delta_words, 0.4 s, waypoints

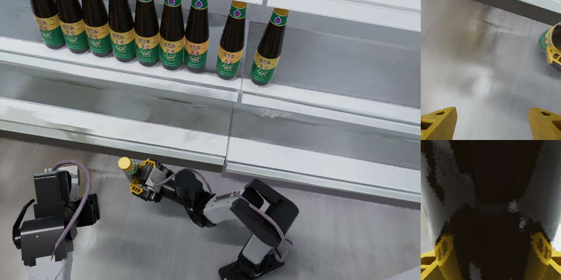R -124 940 469, -89 14 44, 39 -30 87, 60. L -245 802 314, -11 83 55, 98 -1 21, 60. Camera 1108, 8 84 54, 100 -10 0

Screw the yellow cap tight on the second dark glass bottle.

R right 125 up 110 away 14 tipnear 7 cw 22 tipleft 7 close 39 L left 4 near 3 tipleft 1 open 1
